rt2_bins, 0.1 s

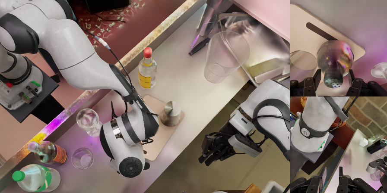R 186 -351 221, -82 6 -56, -31 79 54, 28. L 101 -66 74, 29 34 -90, -76 65 0, 57. Camera -26 -257 1213, 25 21 -95, 64 -77 0

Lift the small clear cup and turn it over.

0 128 128 128 128 128 128 176 128 128 128 128 128 128 92
